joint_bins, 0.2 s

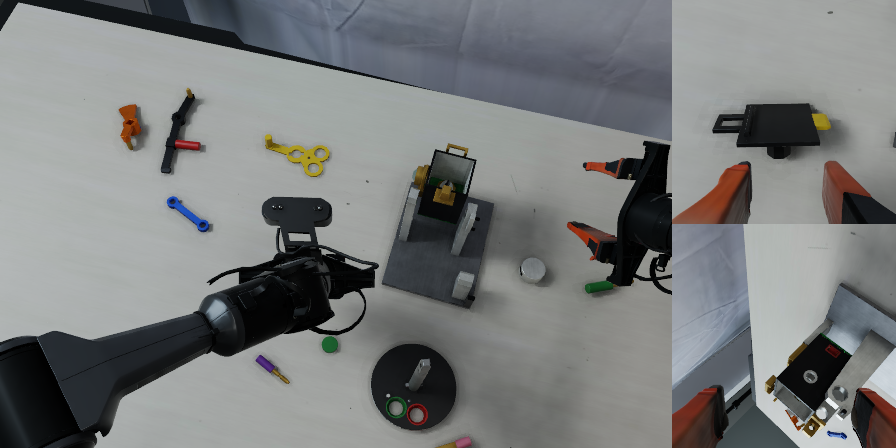R joints -11 114 -88 56 56 34, 492 -241 202, 51 58 -64, -76 -5 -65, 70. L joints -36 109 -72 27 45 -71, 358 76 95, 44 8 -89, 21 -98 2, 38. Camera 68 -32 895, 41 10 -91, 25 -97 0

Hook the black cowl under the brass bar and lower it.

128 128 128 128 128 128 175 128 128 127 128 128 129 99
